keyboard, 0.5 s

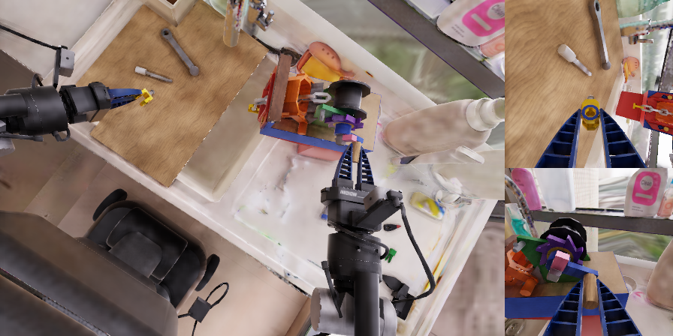R 281 512 76, 17 22 96, 98 3 -18, 17. L -171 671 218, 77 51 37, 50 -86 14, 24. Camera 743, 15 98 8, 99 -15 0

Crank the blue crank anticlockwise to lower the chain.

R> x17 L> d19 r1 s19 k19 q5 l6 x24
